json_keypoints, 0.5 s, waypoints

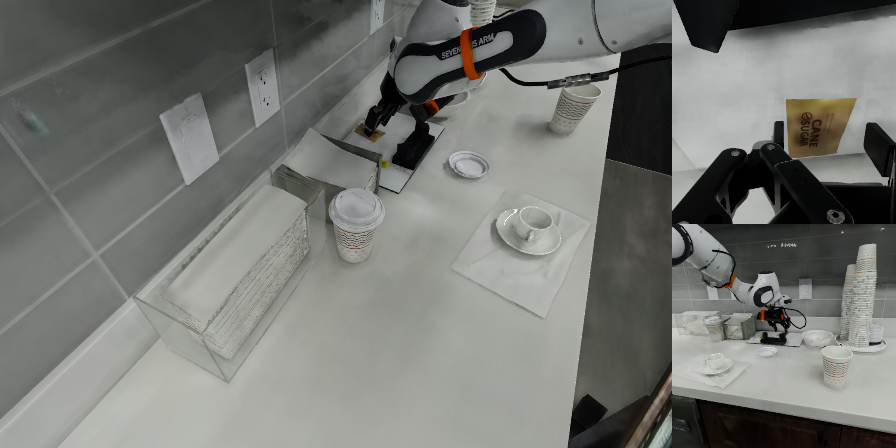R 838 -4 33, 37 7 -93, -17 99 1, 60. Camera 271 601 576, 51 -43 -74, -64 -77 1
{"arm": {"points": [793.4, -12.0, 144.0, 844.2, -43.2, 32.4, 830.8, 36.0, 33.1]}}

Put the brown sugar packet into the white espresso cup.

{"arm": {"points": [803.4, -11.6, 123.8, 853.7, -44.0, 12.2, 840.6, 35.7, 12.4]}}
